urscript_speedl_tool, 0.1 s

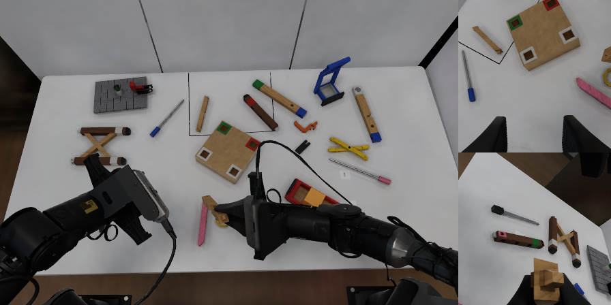R -26 628 169, -91 35 21, -7 -63 77, 12. L -166 580 208, 37 74 57, 55 32 -77, 34. Camera 861, -2 90 43, 100 2 0

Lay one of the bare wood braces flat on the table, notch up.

speedl(in_tool([0.032, 0.044, -0.039, -0.19, 0.21, 0.42]), a=5) # right
rq_move(255) # right
speedl(in_tool([0.108, 0.126, 0.025, -0.31, 0.30, 1.12]), a=5) # left
rq_move(168) # left
